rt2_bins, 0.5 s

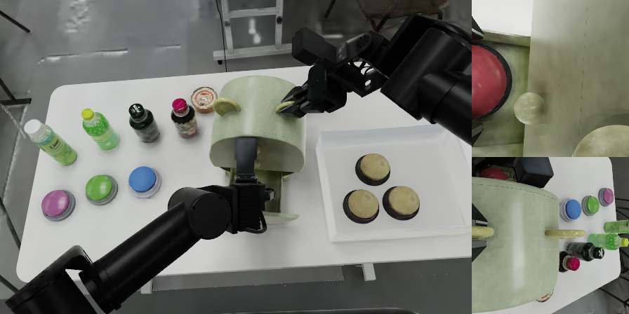R 568 -74 264, 7 64 -76, 99 -10 1, 13. L 457 17 67, 44 -2 -90, -3 -100 0, 81. Camera 150 -1 909, 43 5 -90, 0 -100 -6

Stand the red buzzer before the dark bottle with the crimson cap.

0 128 128 128 128 128 128 255 128 128 130 127 128 128 118
